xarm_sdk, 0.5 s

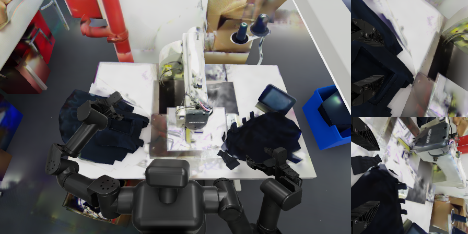R 264 -444 237, 76 30 -58, 37 -93 0, 105. L 545 319 192, 43 -26 -86, -81 -53 -25, 67. Camera -126 -27 1260, 51 0 -86, 0 -100 0
right.set_servo_cartesian([264.5, -444.2, 236.5, -179.6, -54.7, 21.2])
right.set_gripper_position(850)
left.set_servo_cartesian([545.1, 318.6, 191.9, -164.0, -26.1, -64.4])
left.set_gripper_position(538)

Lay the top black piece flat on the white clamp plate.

left.set_servo_cartesian([573.9, 314.4, 178.8, -169.0, -8.0, -74.8])
left.set_gripper_position(398)
